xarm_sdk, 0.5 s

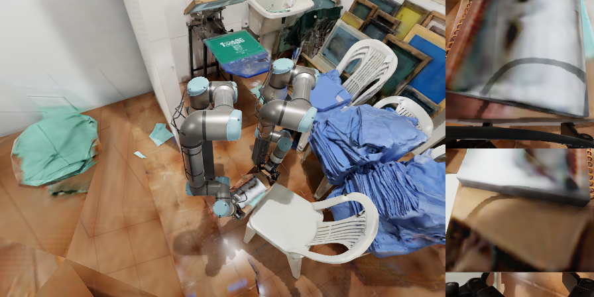R -398 -35 -308, -14 35 -93, 89 45 3, 88. L -527 227 -305, 19 -35 -92, -90 -44 -2, 88. Camera -914 440 999, 52 -19 -83, -34 -94 0
right.set_servo_cartesian([-397.5, -35.1, -308.5, 178.2, -22.2, 117.2])
right.set_gripper_position(850)
left.set_servo_cartesian([-527.4, 226.9, -304.6, -178.6, -23.3, -64.5])
left.set_gripper_position(850)

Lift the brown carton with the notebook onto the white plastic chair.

right.set_servo_cartesian([-419.1, -51.7, -301.9, 178.3, -22.7, 118.8])
left.set_servo_cartesian([-553.0, 199.3, -302.0, -178.6, -23.6, -62.7])
